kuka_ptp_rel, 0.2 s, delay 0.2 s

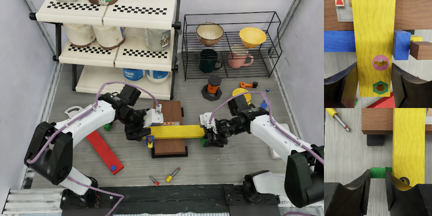R joints 14 71 40 -44 -49 -70, 187 -143 94, -1 79 -62, 100 2 1, 24. L joints -31 87 59 -44 25 54, 235 109 85, 1 -50 -86, -100 -1 0, 50. Camera -193 21 953, 53 0 -85, -2 -100 -1

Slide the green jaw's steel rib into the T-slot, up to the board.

R: PTP_REL {A1 0.53, A2 -0.03, A3 -0.03, A4 0.56, A5 0.19, A6 0.69}
R: GRIP(19.9)
L: GRIP(8.6)
